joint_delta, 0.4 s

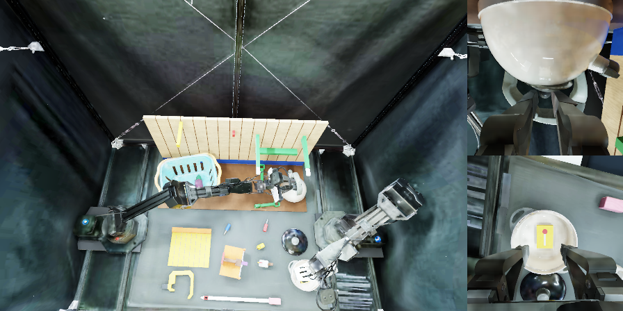R joints 37 -22 48 13 58 -70, -169 -307 99, -21 -4 -98, -20 98 0, 43. L joints 18 59 -36 28 -17 -27, 206 -279 96, 17 -97 -15, 99 17 -1, 15. Camera -216 12 1228, 44 -1 -90, 2 -100 2

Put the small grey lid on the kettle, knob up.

R500500500500500500501 L511491520566483448494
